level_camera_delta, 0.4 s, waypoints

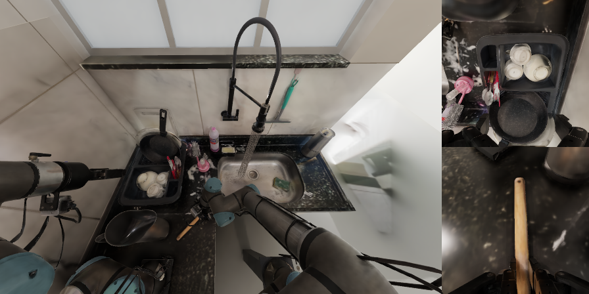R -127 837 92, -30 90 -30, -71 0 71, 20. L -403 429 188, -1 89 46, -100 0 -2, 88. Camera 853, 0 82 58, 100 0 0

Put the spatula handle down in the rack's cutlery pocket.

R500383527542472509481
